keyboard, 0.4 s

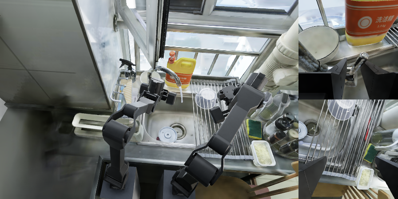R 355 654 368, 24 92 31, 92 -32 24, 86. L 75 788 577, 31 57 76, 93 -1 -37, 20. Camera 875, 1 84 55, 100 -1 0

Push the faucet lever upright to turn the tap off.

L> d4 r11 s34 k2 q1 j1 z31
